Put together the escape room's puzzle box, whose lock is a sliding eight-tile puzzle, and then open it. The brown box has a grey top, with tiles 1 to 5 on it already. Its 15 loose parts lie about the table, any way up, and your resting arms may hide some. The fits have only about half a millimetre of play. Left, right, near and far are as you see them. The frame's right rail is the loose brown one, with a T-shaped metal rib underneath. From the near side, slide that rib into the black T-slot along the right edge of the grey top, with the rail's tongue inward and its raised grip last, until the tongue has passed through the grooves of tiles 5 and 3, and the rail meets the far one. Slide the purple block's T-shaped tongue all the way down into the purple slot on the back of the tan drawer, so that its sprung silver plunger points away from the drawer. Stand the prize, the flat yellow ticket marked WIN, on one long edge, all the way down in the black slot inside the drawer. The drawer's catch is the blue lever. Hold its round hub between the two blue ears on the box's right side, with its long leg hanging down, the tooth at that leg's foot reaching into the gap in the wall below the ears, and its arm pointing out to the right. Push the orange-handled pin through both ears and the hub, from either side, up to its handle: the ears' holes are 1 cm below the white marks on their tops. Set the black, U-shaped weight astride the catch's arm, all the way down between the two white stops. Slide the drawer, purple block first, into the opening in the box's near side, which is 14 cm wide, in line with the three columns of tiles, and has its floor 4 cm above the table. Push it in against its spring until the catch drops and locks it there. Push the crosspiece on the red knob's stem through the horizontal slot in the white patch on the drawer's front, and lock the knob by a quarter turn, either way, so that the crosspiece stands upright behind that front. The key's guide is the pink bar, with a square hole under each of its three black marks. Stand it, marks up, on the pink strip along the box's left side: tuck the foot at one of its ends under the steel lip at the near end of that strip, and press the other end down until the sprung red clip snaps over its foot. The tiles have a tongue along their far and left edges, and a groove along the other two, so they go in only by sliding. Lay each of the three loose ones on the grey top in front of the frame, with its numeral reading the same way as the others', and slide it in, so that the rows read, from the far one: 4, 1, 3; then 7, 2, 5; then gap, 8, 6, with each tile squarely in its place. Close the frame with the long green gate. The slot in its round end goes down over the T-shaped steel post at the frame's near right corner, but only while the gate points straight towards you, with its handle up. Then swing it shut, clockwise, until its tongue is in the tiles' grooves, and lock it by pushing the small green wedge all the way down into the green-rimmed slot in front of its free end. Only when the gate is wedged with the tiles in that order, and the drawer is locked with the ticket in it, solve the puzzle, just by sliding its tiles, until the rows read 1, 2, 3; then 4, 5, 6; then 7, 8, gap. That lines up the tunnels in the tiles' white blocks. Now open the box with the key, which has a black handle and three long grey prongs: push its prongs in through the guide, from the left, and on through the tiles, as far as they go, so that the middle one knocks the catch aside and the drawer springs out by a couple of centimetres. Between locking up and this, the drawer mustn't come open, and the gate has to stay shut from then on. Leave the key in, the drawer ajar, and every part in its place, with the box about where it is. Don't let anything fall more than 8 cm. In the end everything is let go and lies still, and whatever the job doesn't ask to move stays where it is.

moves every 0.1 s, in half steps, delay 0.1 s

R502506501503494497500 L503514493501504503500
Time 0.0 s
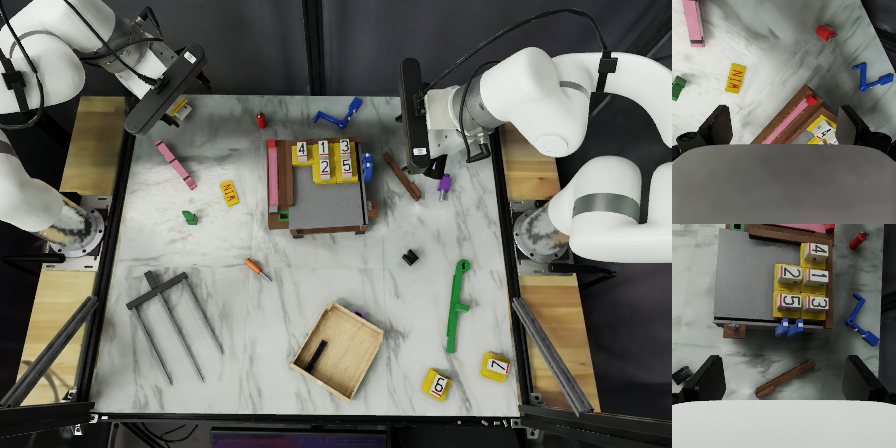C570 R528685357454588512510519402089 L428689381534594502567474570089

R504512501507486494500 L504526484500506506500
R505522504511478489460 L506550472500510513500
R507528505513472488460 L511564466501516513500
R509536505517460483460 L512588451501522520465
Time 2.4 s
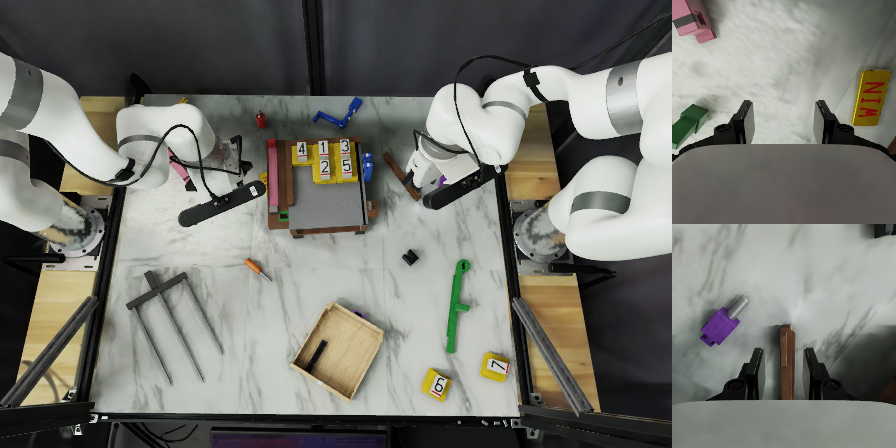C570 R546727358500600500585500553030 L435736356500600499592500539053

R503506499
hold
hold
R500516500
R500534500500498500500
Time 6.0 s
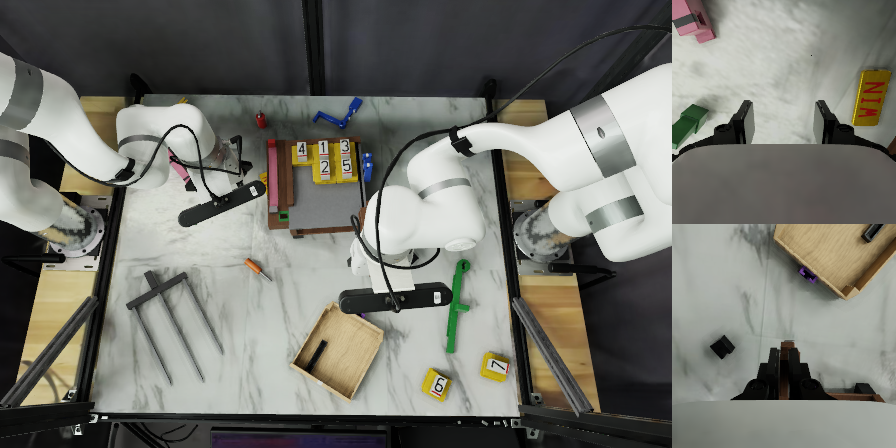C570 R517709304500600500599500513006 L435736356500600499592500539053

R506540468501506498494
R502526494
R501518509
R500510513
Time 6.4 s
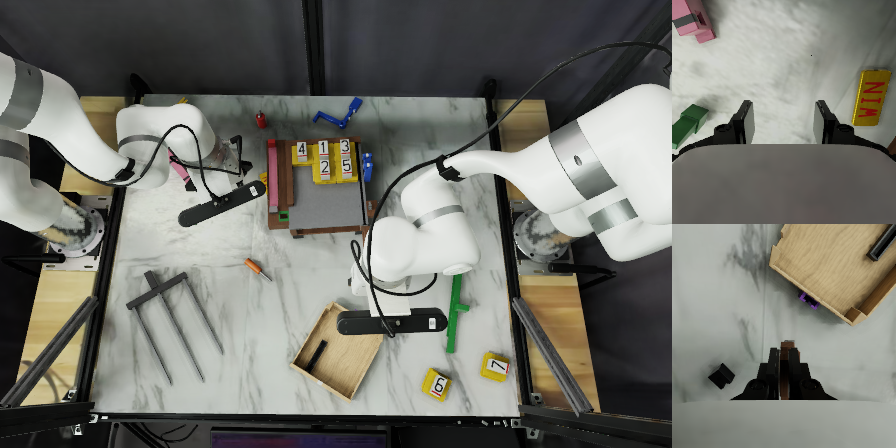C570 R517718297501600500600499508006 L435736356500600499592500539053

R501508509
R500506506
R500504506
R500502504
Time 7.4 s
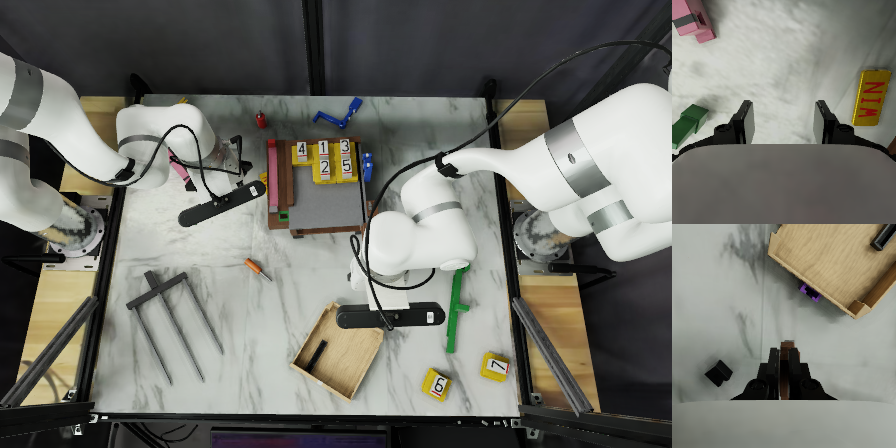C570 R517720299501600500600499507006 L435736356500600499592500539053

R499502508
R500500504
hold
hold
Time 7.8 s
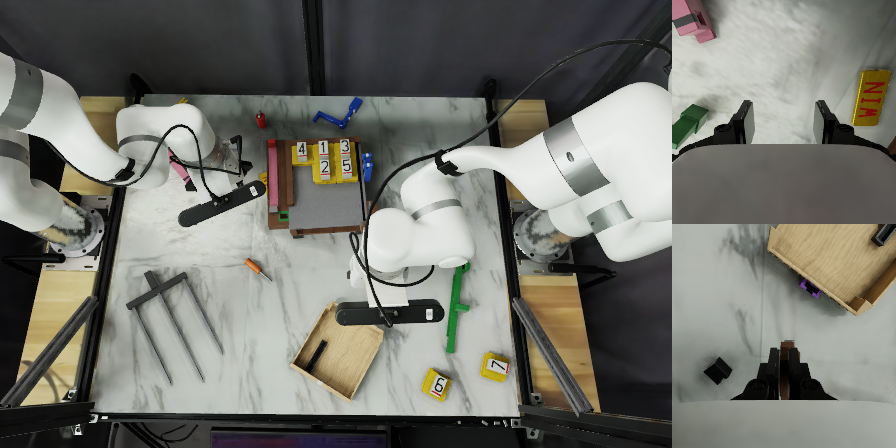C570 R517720300501600500600499507006 L435736356500600499592500539053

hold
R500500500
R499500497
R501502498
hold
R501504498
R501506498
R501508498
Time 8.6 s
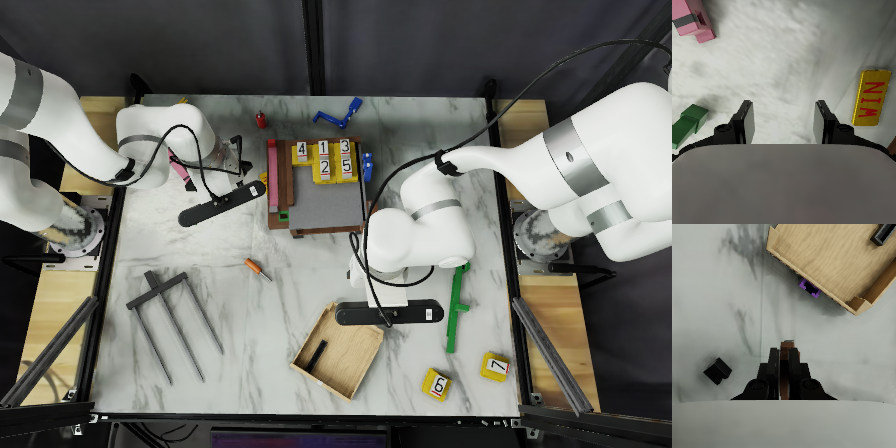C570 R517720300501600500600499507006 L435736356500600499592500539053

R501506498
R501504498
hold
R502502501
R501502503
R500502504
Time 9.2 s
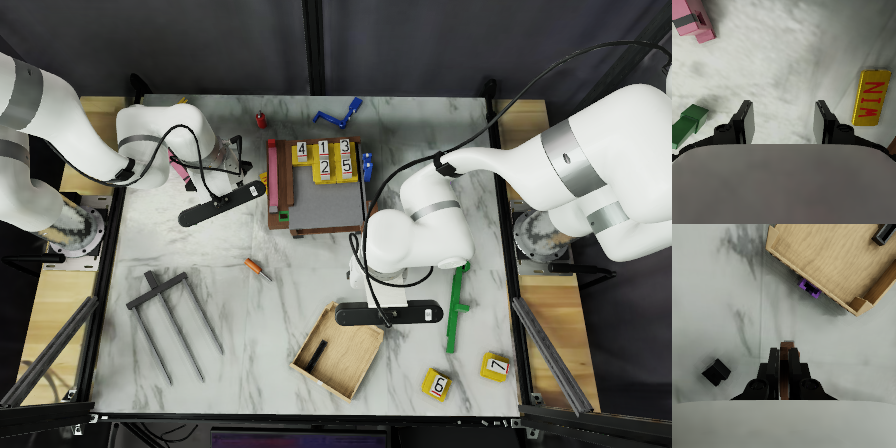C570 R517721300501600500600499507006 L435736356500600499592500539053

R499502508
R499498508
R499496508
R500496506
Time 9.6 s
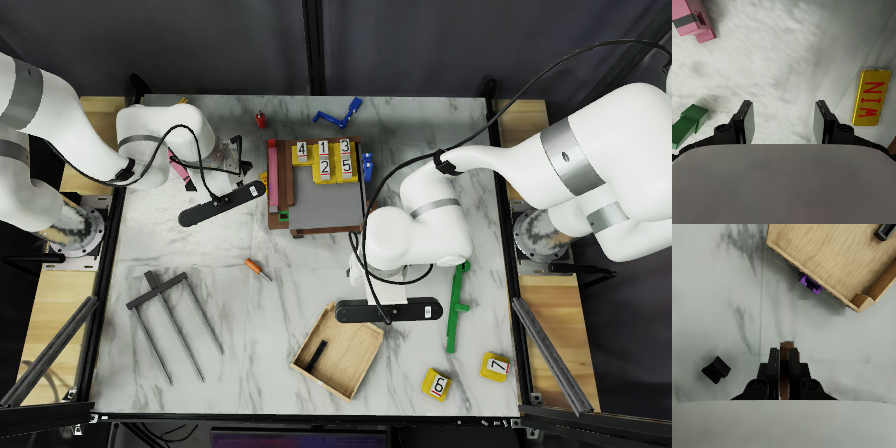C570 R517721302501600500600499507006 L435736356500600499592500539053

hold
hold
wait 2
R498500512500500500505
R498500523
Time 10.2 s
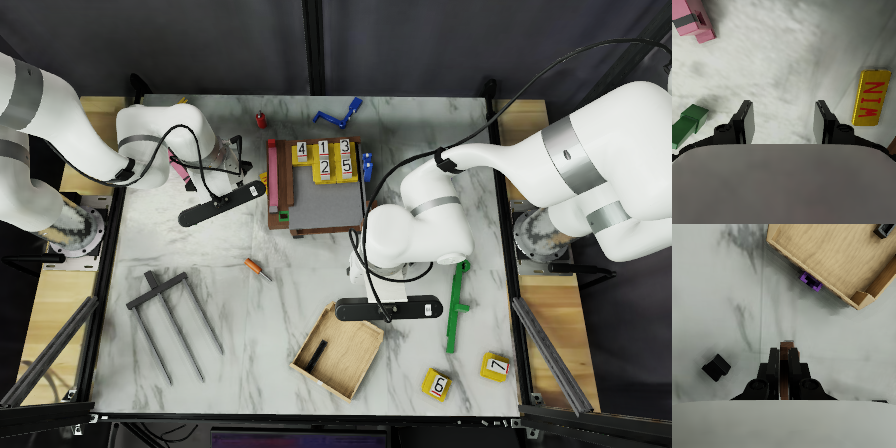C570 R517721302501600500600499507006 L435736356500600499592500539053

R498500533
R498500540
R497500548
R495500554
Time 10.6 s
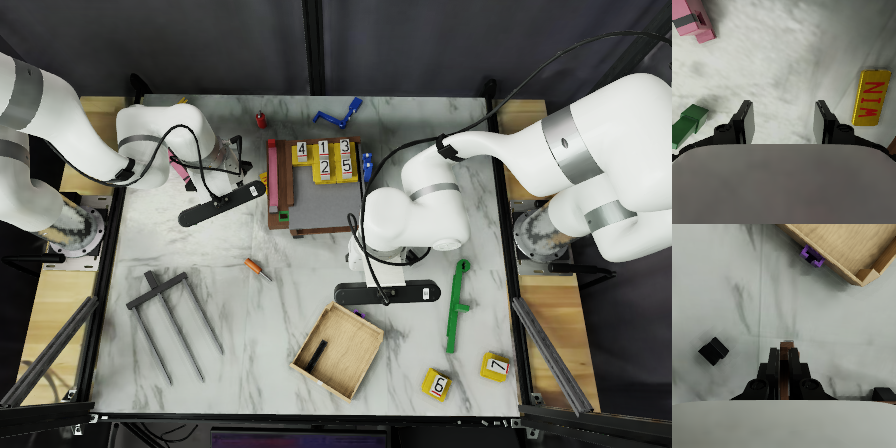C570 R516721309501600500600499508007 L435736356500600499592500539053

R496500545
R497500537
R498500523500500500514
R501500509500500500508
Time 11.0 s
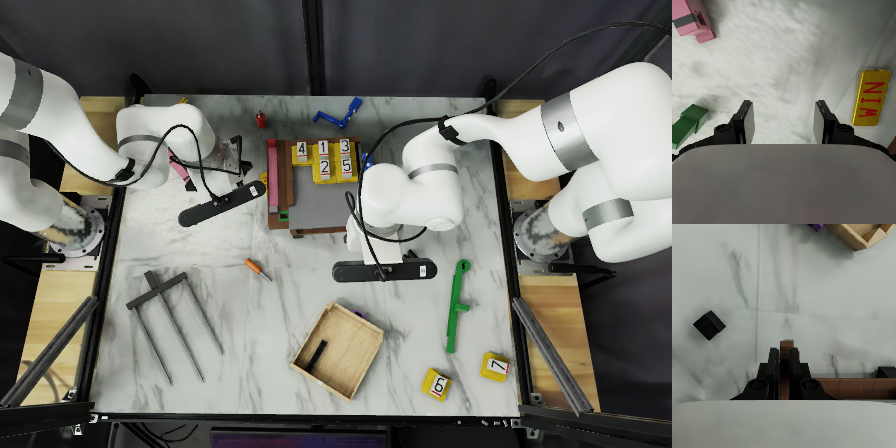C570 R515720318501600500600499508008 L435736356500600499592500539053

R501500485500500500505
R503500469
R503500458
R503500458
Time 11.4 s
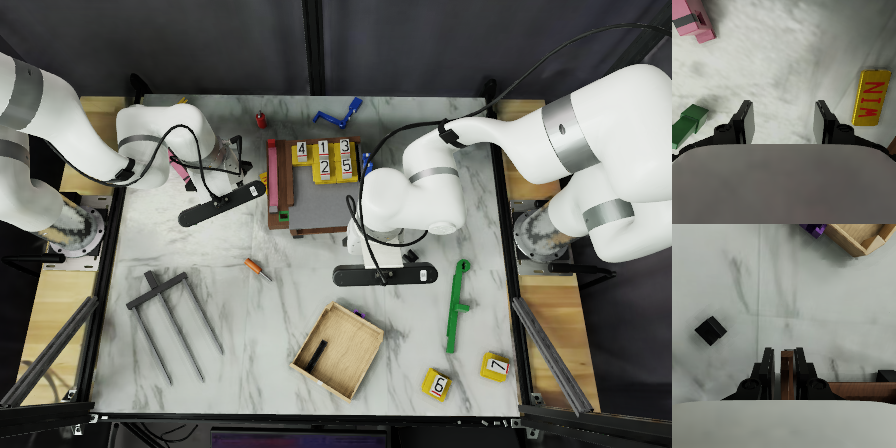C570 R516720316501600500600499507015 L435736356500600499592500539053

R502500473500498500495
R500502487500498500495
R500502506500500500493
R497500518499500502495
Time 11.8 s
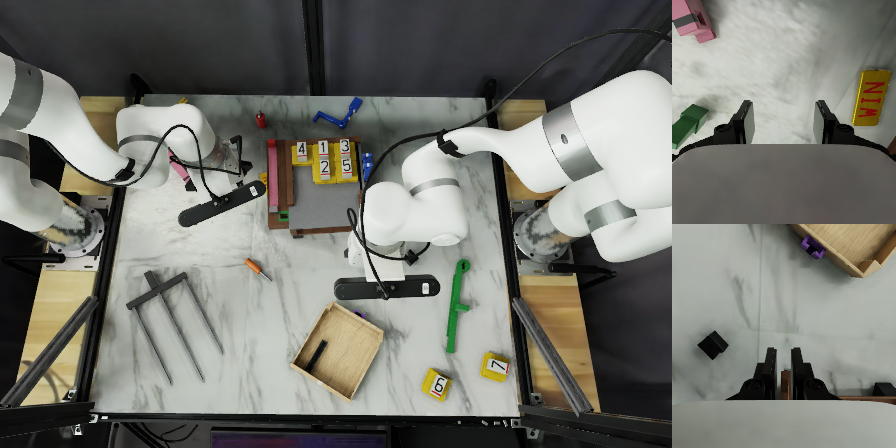C570 R516720311501600500600499508010 L435736356500600499592500539053

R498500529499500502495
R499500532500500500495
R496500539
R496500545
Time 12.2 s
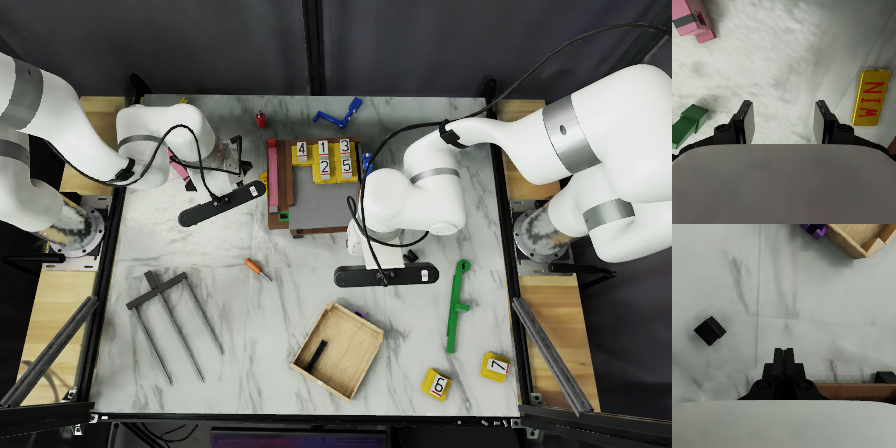C570 R516720316500600500600500508000 L435736356500600499592500539053

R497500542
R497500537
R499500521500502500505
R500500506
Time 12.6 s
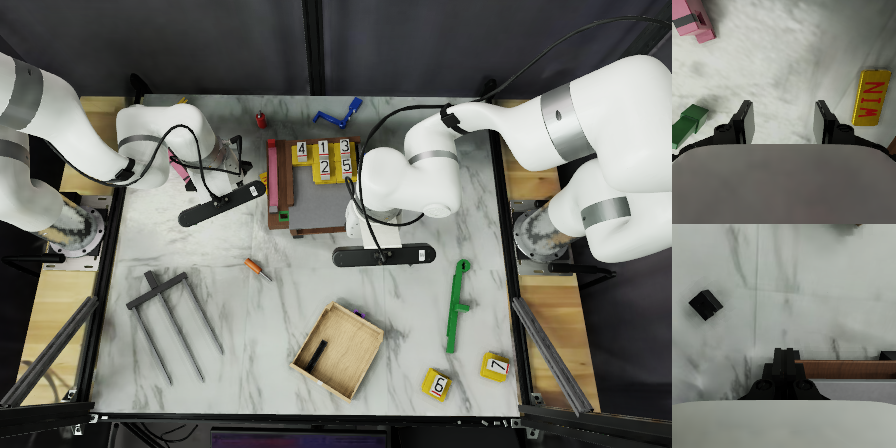C570 R515720325500600500600500508000 L435736356500600499592500539053

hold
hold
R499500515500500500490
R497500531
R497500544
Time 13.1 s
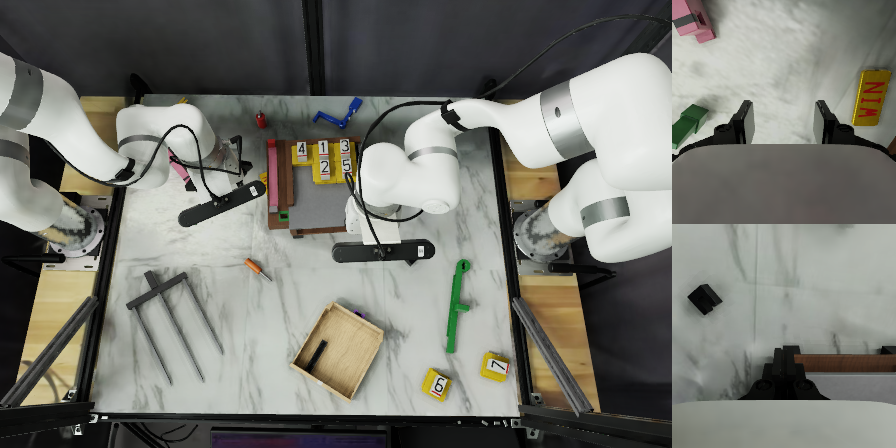C570 R515720326500600500600500508000 L435736356500600499592500539053

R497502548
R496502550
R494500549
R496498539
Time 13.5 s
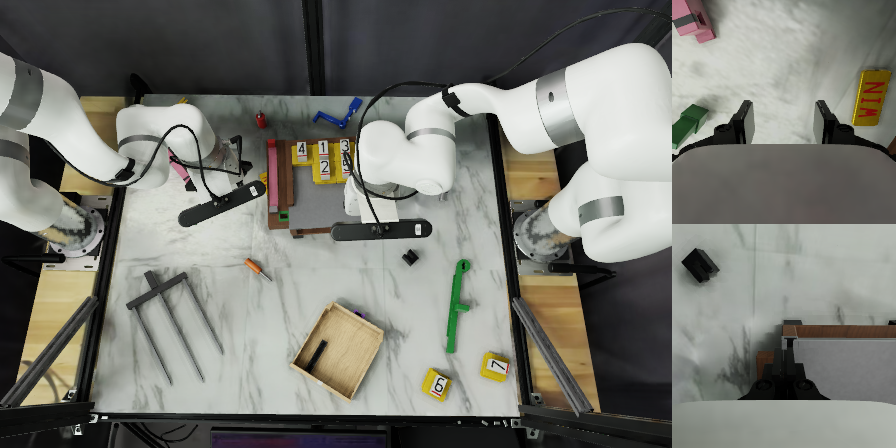C570 R514721337500600500600500508000 L435736356500600499592500539053

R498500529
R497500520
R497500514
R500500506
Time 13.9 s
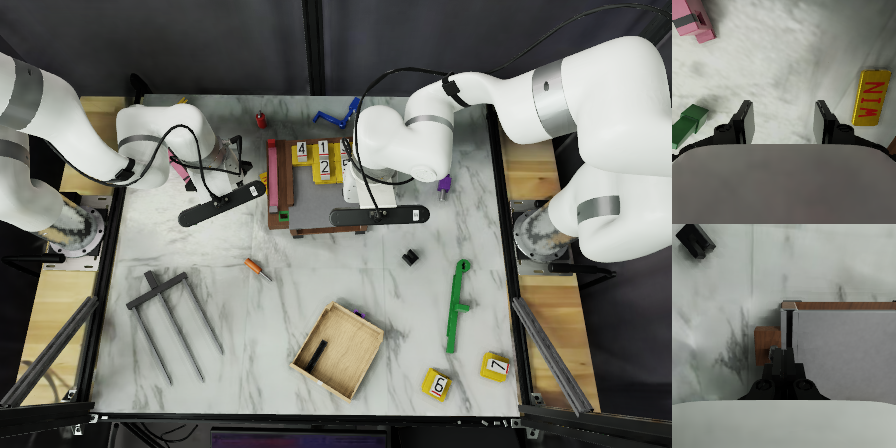C570 R514720343500600500600500508000 L435736356500600499592500539053

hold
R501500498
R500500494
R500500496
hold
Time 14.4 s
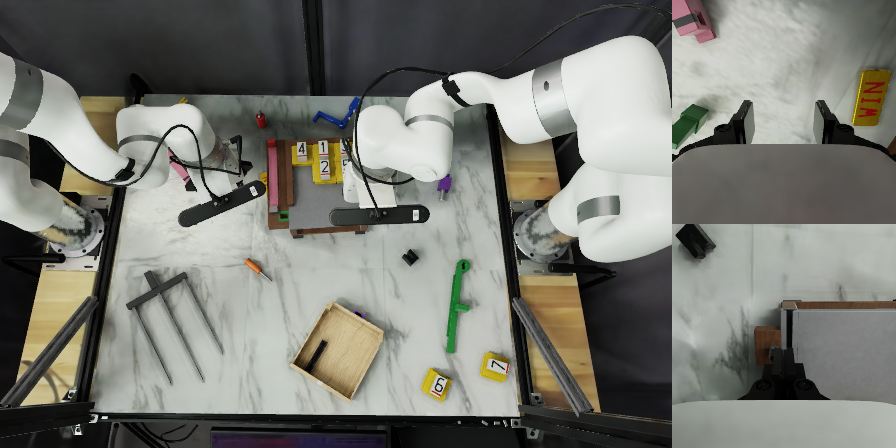C570 R514720343500600500600500507000 L435736356500600499592500539053

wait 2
R500486494 L487496506500496500500
R500470487 L474494514500492500500
R522472508496502499500 L454488526500488500488
R546482530493504495500 L439486533500484500488
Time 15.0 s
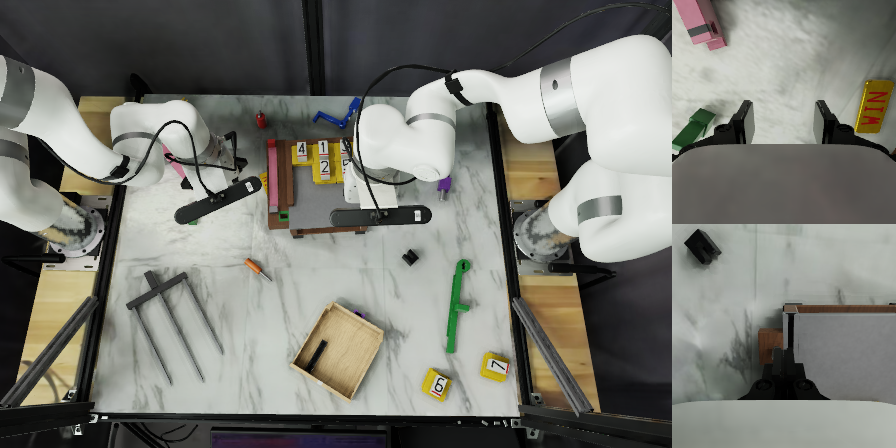C570 R514718341501600500600499507000 L432735358500600499591500542053

R584506550490508492540 L417480544501476498491
R604522560486510491540 L401476555501472498500
R620534556480514490540 L407476549501474498500
R621534547478516492522 L421480541500478500500
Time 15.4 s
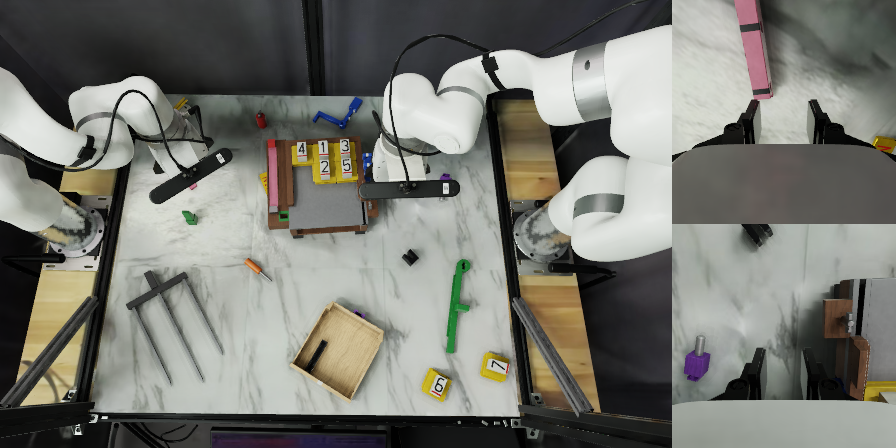C570 R529718351506600492600495504028 L416731367500600499583500555042

R624538540472518496510 L444494530500484500500
R621542537466522500500 L463506520503488499500
R593540541463526508500 L480516508
R561536548463528514500 L493520502
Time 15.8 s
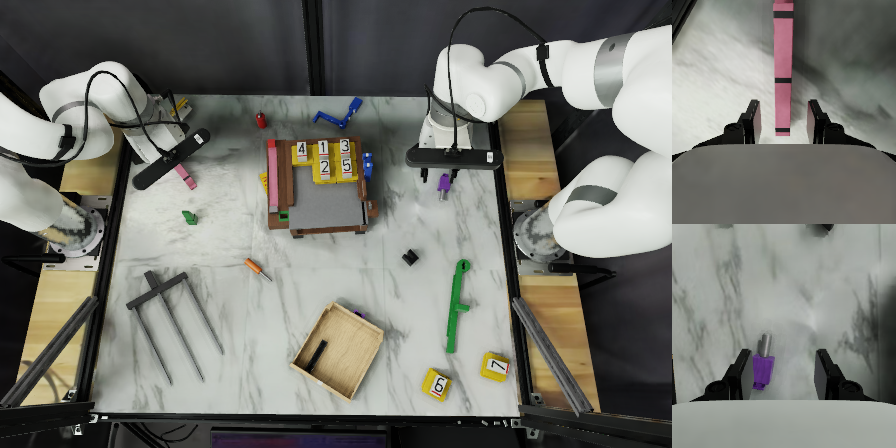C570 R556726360504594467600494493049 L403730374500600500576499565041

R537532539472522511500 L498512499
R521528525483516511500 L498504499
R507522505492508505500
R503522493
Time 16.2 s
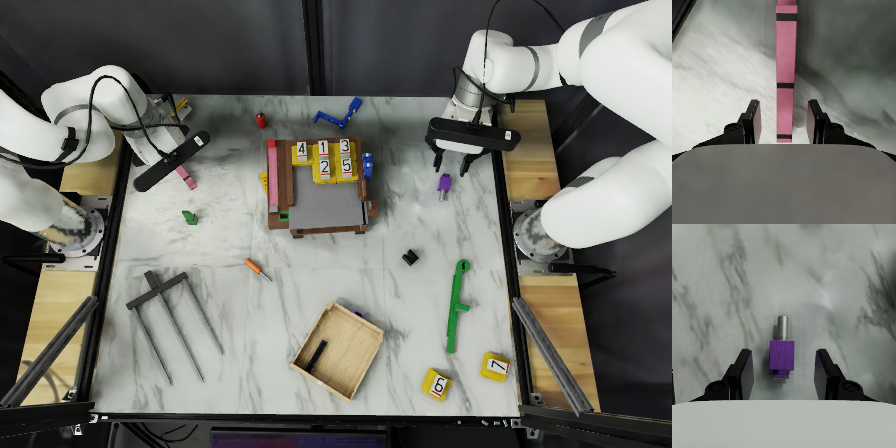C570 R562732367491587452598500481049 L402732374500600500575500566041

R498512493
R501504496
hold
hold
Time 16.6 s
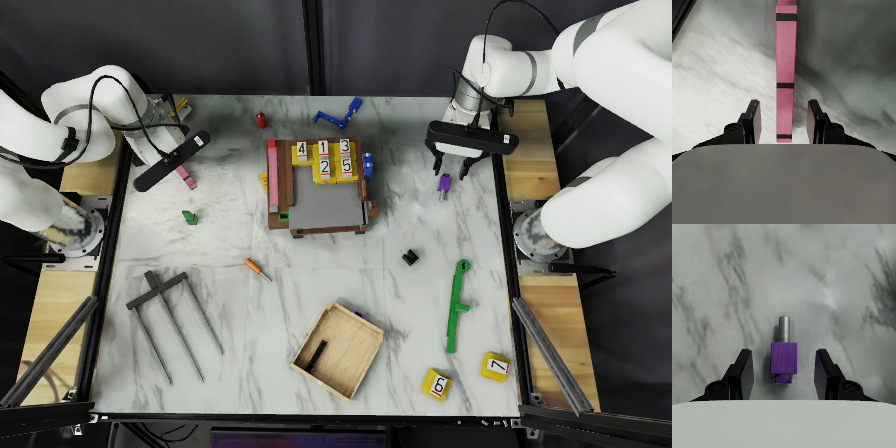C570 R563734366490587451598500480049 L402732374500600500575500566041

R497514490
R496530482500496500500
R499538474
R498536476
R499528480
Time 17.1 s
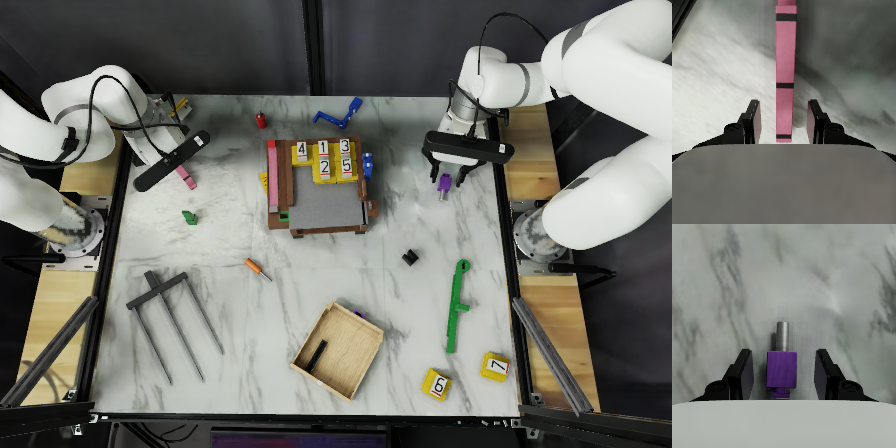C570 R562740363491587451598500481049 L402732374500600500575500566041

R501520485
R501512492500500500460
R500506496500500500460
R501502498500500500461
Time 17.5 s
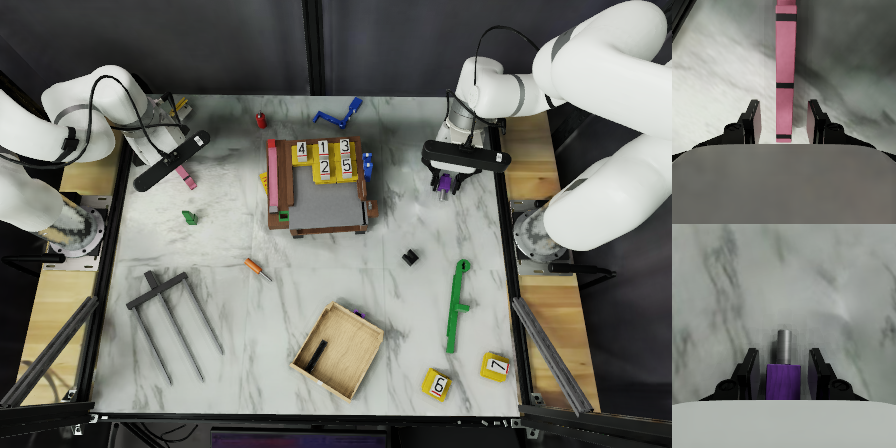C570 R562744361491587451598500481032 L402732374500600500575500566041

R501500498500500500475
R501500498500500500475
R500500500500500500475
R500484500
R500468500
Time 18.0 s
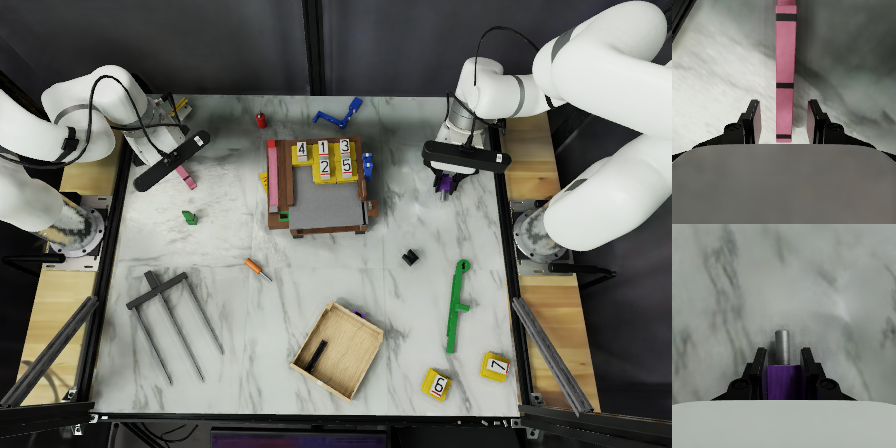C570 R562743360491587451598500481026 L402732374500600500575500566041

R489458494501488503490
R485458484501476503490
R473472469502458501490
R465486457502446501490
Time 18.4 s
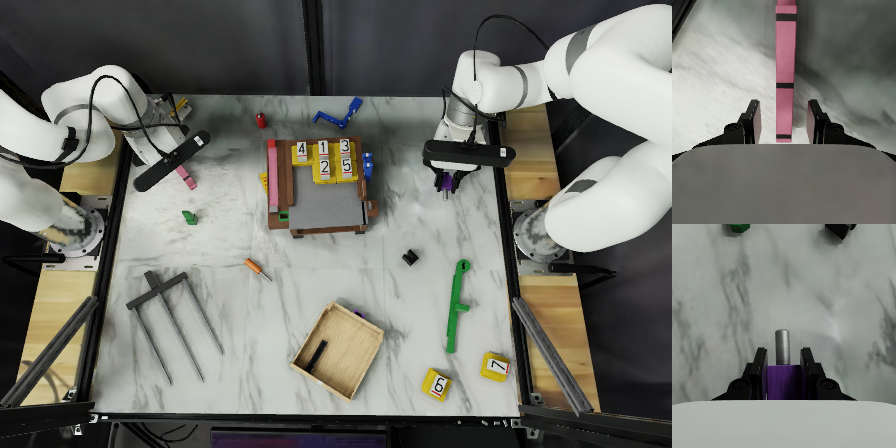C570 R561736358495587450600500490026 L402732374500600500575500566041

R461492451500440500490
R461492451500440500490
R460492453502440501490
R462494452501438503490
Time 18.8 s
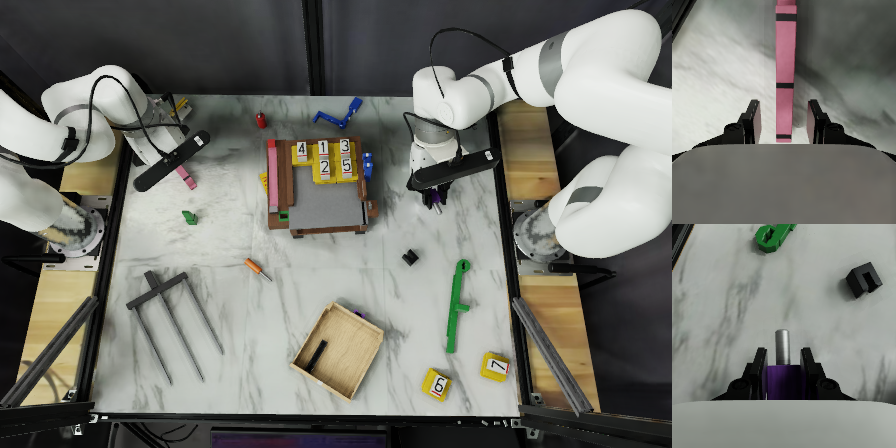C570 R553734347519587454593500538026 L402732374500600500575500566041

R461494451499438502490
R461494449500440500490
R459492450500440500490
R461492449500440500490
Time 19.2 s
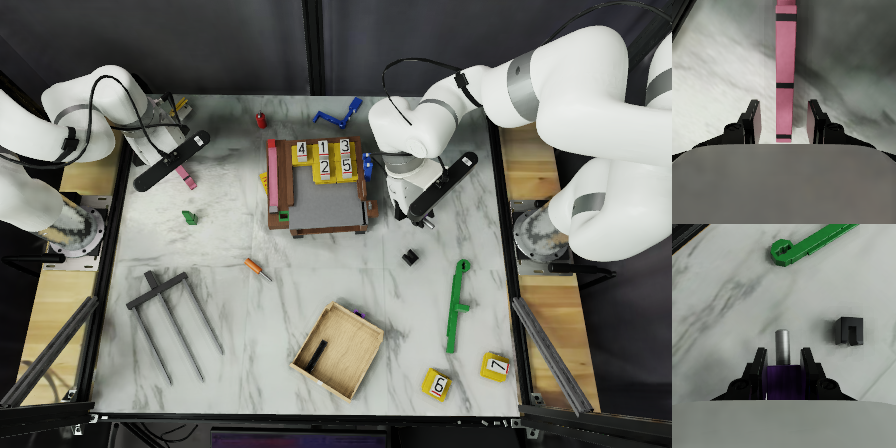C570 R547733338535587465571500571026 L402732374500600500575500566041

R459494450502440501490
R459494449502440501490
R459494449499440502490
R459492449499440502490
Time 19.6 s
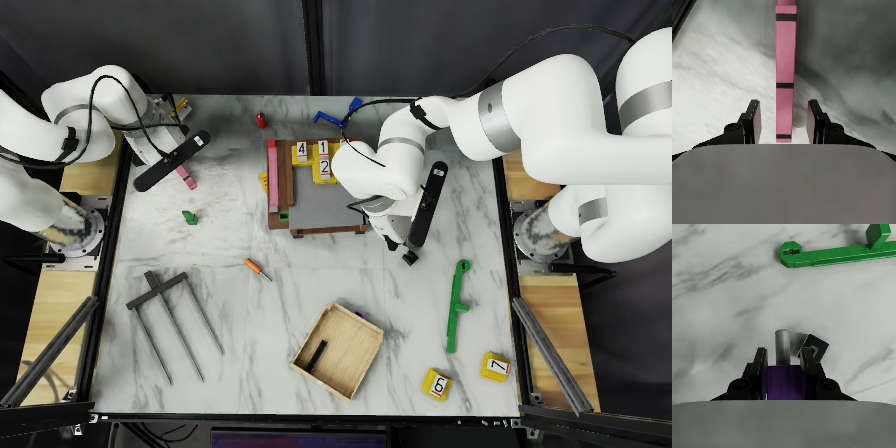C570 R538732326548587487527500596026 L402732374500600500575500566041

R459492449500440500490
R458494448500440500490
R458494448500440500490
R459494449499440502490
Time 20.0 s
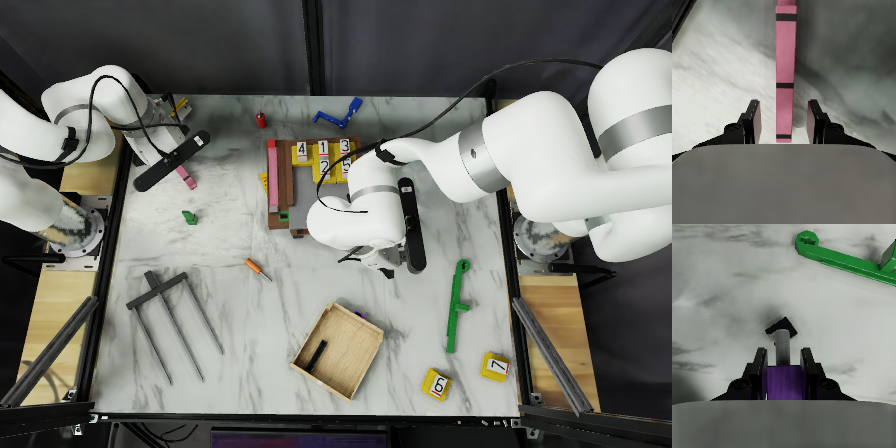C570 R531731316549587509482501598026 L402732374500600500575500566041

R458494446501440503490
R461492445502440501490
R460492442500442500490
R459492444500442500490
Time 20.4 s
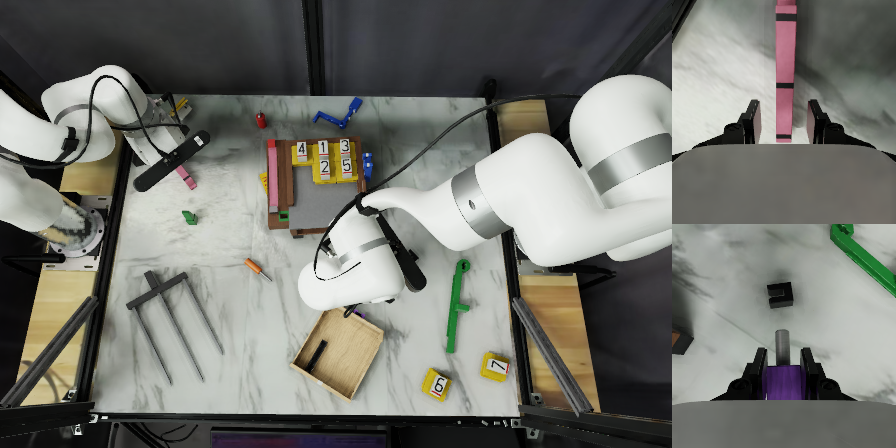C570 R523729306540587530440500580026 L402732374500600500575500566041

R464496453500450500490
R472496460499458502490
R482508474499472502490
R490518481500484500490
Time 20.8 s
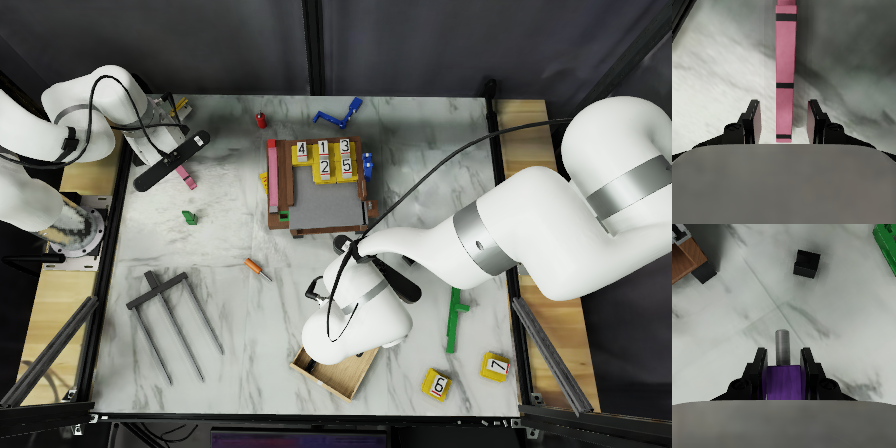C570 R517729297528587541417500556026 L402732374500600500575500566041

R496522494503492499490
R497518497
R498514499
R500510500
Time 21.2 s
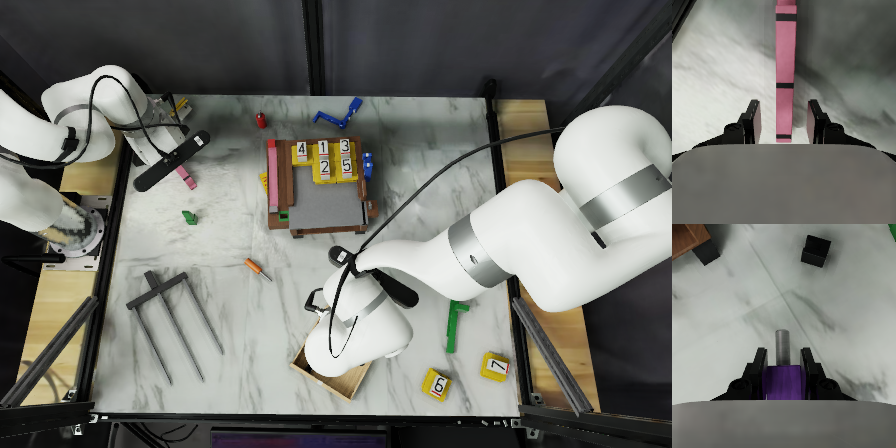C570 R515733295525587543414500550026 L402732374500600500575500566041

R500506500
R500506500
hold
hold
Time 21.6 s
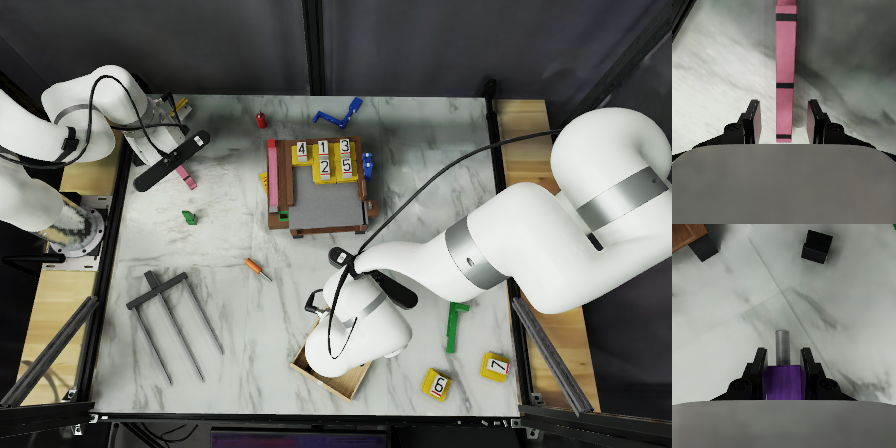C570 R515734295525587543414500550026 L402732374500600500575500566041

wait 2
R500502500
R501506498
R501508498
R500508500
R500506500
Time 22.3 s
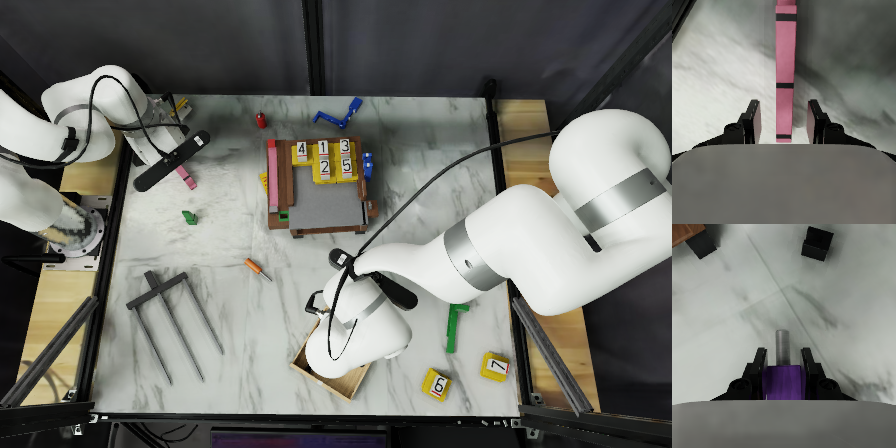C570 R515736295525587543413500550026 L402732374500600500575500566041

R500506500
R500506500
R500506500
R500506500
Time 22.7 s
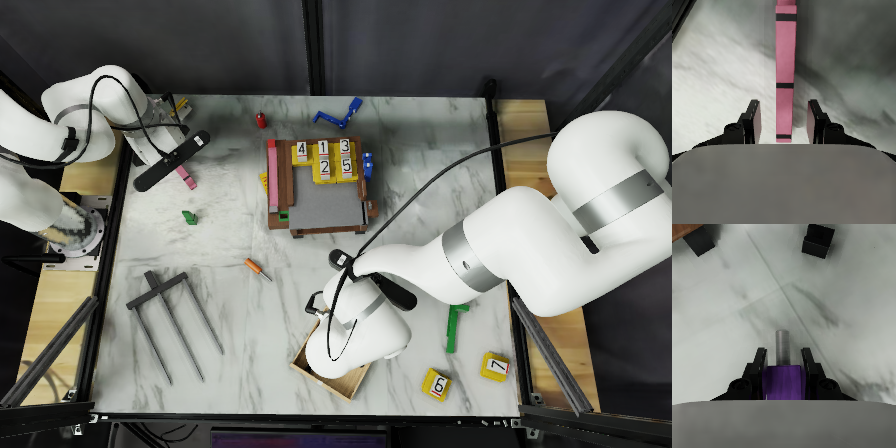C570 R515737295525587543413500550026 L402732374500600500575500566041

R500508500
R500506500
R502506501
hold
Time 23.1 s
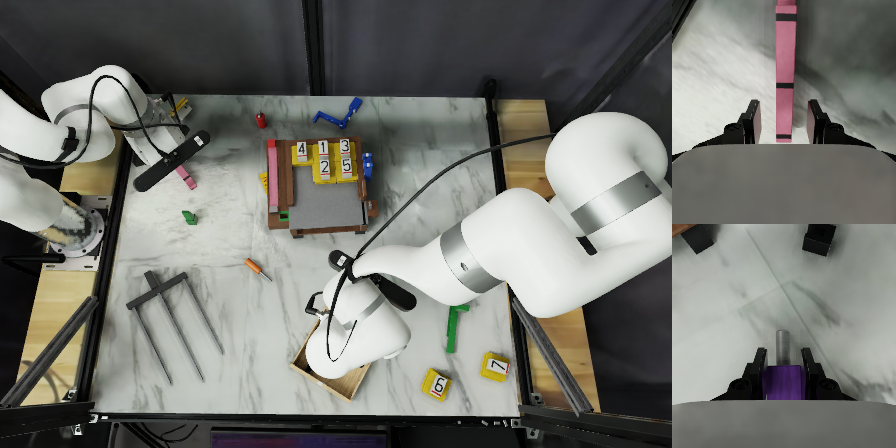C570 R515738295525587543413500550026 L402732374500600500575500566041

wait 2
R500508500498500499508
R500516500
R501520503
R501520503
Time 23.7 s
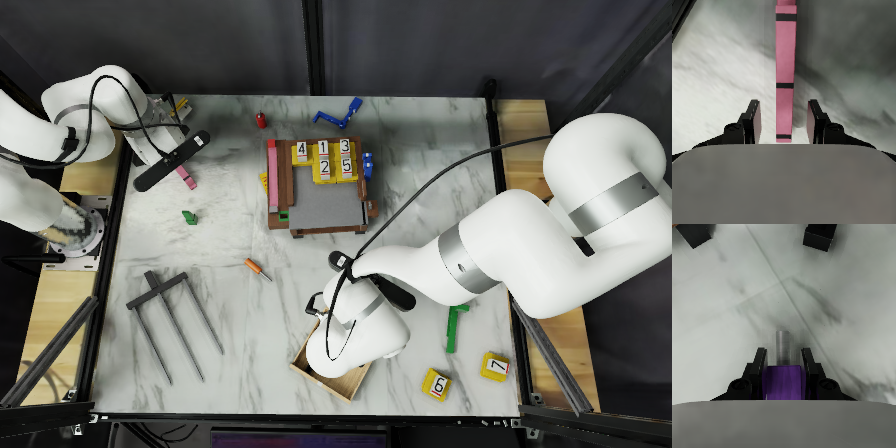C570 R515740295525587543413500550026 L402732374500600500575500566041

R501516503
R499514502
R499508502
hold
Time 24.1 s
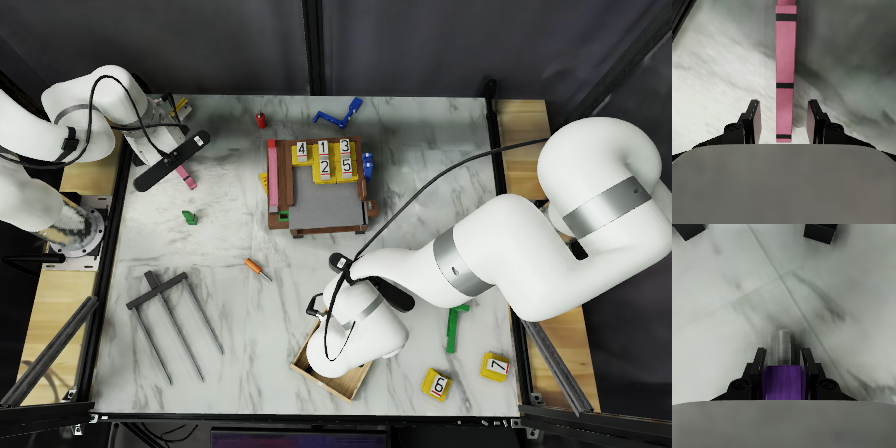C570 R515743295525587543413500550026 L402732374500600500575500566041

hold
hold
R499500502500500500514 L500518500
R500500500500500500512 L501534498
R500498500500500500508 L496544494
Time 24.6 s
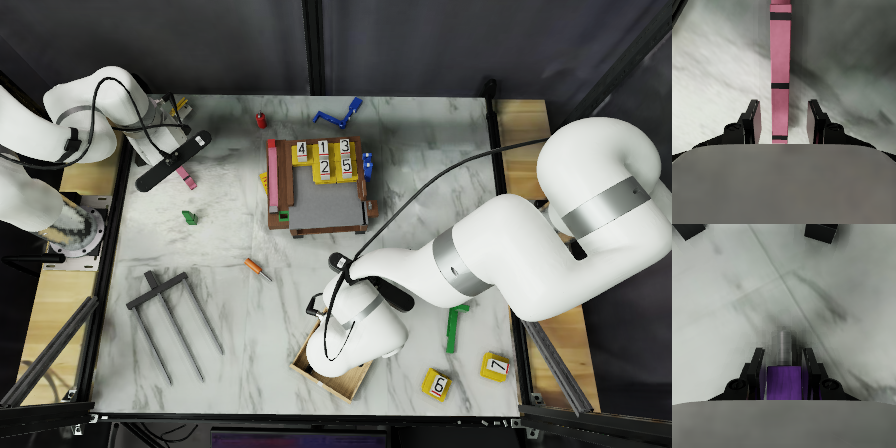C570 R515743295525587543413500550029 L403733374501600501575498566041

L495542496
L495534496
L495524496
L496514499497500501460
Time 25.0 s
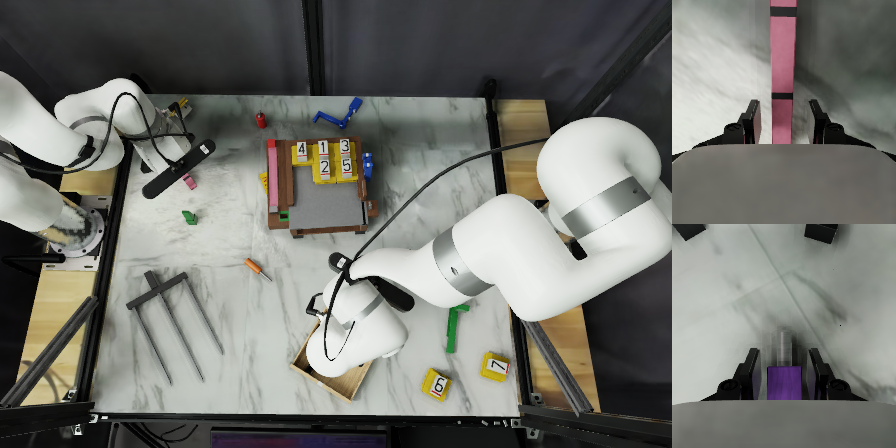C570 R515743295525587543413500550037 L403741374501600501575499566041

L496508499497500501460
L500502500500500500470
L500500500500500500482
L498500499500500500482
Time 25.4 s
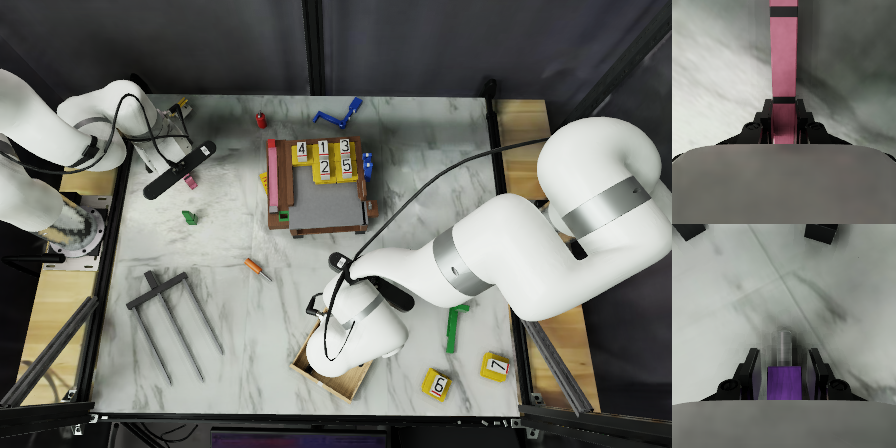C570 R515743295525587543413500550037 L402743374500600500575500566018

L498500499500500500482
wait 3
R496486492 L500486500
R490472486 L500470500
R491448478495500502500 L522454499503506499490
R497432473492500505500 L540444496503510499490
R528420487480500514500 L577444488504520500490
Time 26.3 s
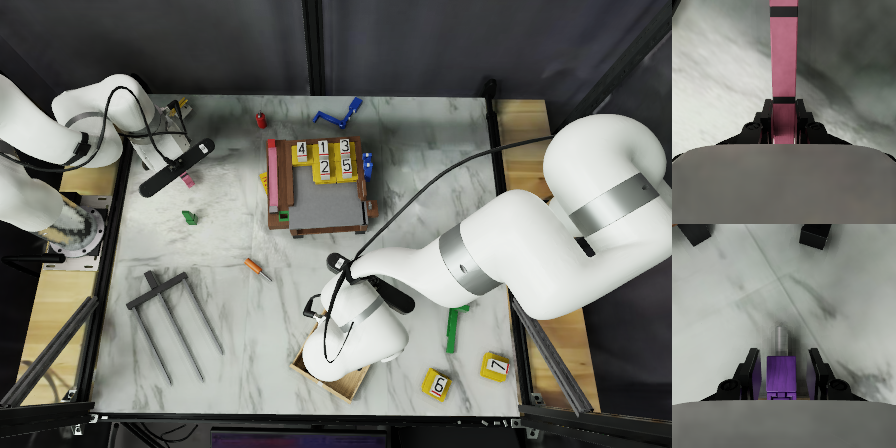C570 R515735292525588541414501550037 L404736373499600499577501564018

R561418503470500519500 L608448480509530499490
R582418520467500520500 L618450476508534501490
R587426524467500520500 L618450476506534502490
R579438523470502517500 L621452475506534500490
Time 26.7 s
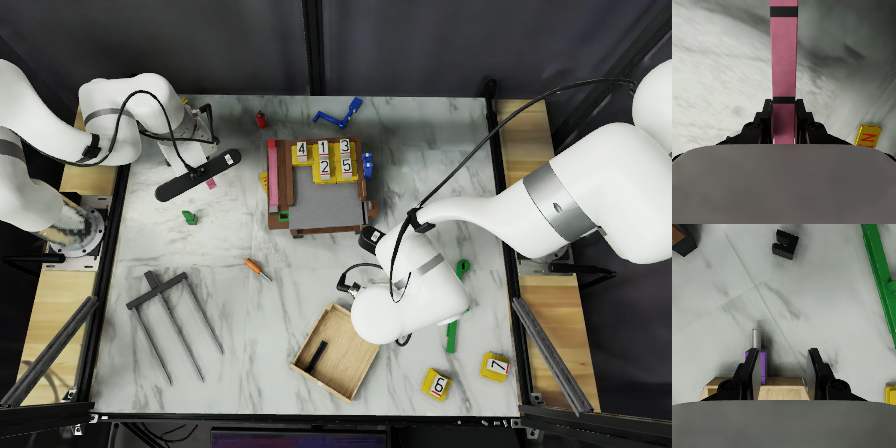C570 R526718291512597520413501549037 L424726368498600504589500546018

R567446521475502516500 L620452470508534501490
R548462514482500513500 L619454467508534501490
R534472511486500508500 L619454467506534500490
R521482506492500505500 L600462471506528500490
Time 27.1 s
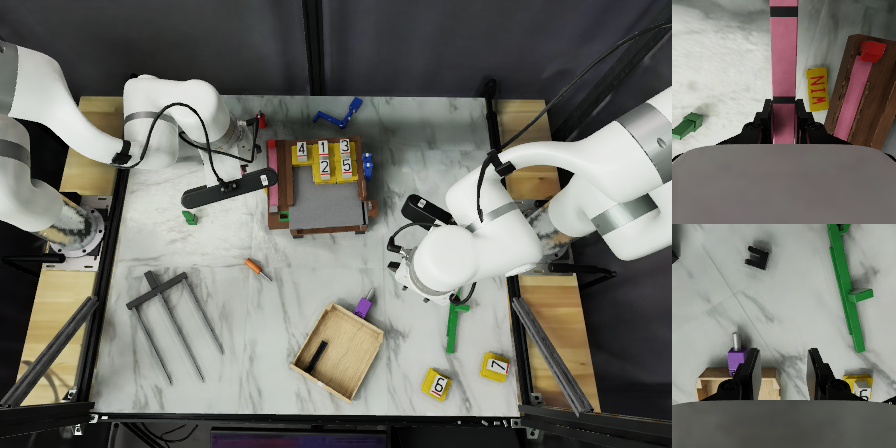C570 R537709294503600505413500550037 L444718363498600510597500525018

R515486506494500504500 L585470478506522500490
R508494501 L554494486502514501490
L533514493500506500490
L512522496
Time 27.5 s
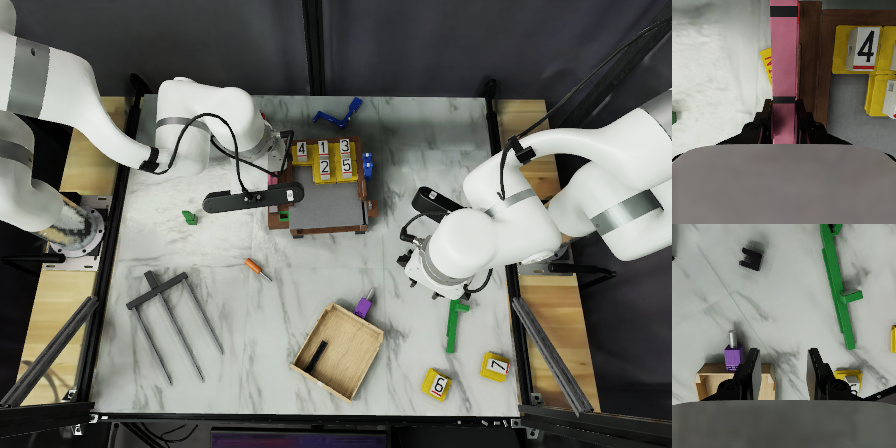C570 R540706295500600500413500549037 L462713358499599513600500509018

L505520498
L500514500
L498510499
L500508500
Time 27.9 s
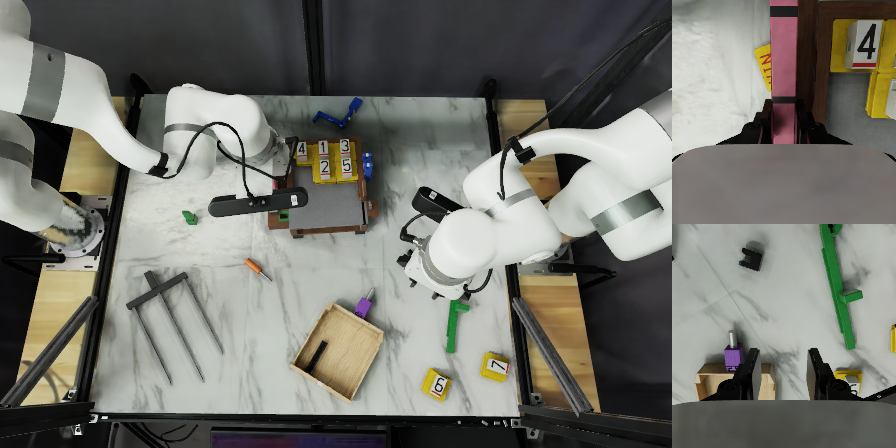C570 R540706295500600500413500549037 L463717358499599513600500508018

L500508500
L500504500
hold
hold
